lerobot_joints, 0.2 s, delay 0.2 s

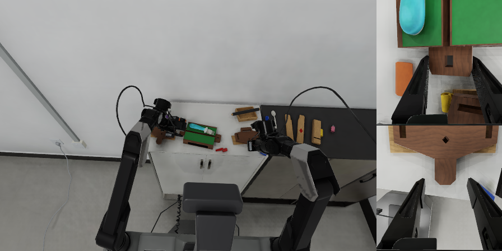R joints 14 110 -69 17 -5 6, 404 -242 61, 49 6 -87, 11 -99 -1, 49. L joints -16 147 -129 45 -33 86, 494 99 24, 18 -62 -76, -91 19 -37, 44. Camera -84 50 927, 56 2 -83, 3 -100 0
{"right_j1.pos": 14.1, "right_j2.pos": 110.1, "right_j3.pos": -69.2, "right_j4.pos": 16.7, "right_j5.pos": -4.9, "right_j6.pos": 6.5, "right_grip.pos": 46, "left_j1.pos": -15.6, "left_j2.pos": 146.8, "left_j3.pos": -128.6, "left_j4.pos": 44.5, "left_j5.pos": -33.3, "left_j6.pos": 86.3, "left_grip.pos": 41}

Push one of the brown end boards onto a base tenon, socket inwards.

{"right_j1.pos": 14.1, "right_j2.pos": 110.1, "right_j3.pos": -69.2, "right_j4.pos": 16.7, "right_j5.pos": -4.9, "right_j6.pos": 6.5, "right_grip.pos": 47, "left_j1.pos": -15.2, "left_j2.pos": 148.5, "left_j3.pos": -132.7, "left_j4.pos": 47.0, "left_j5.pos": -33.3, "left_j6.pos": 86.1, "left_grip.pos": 0}
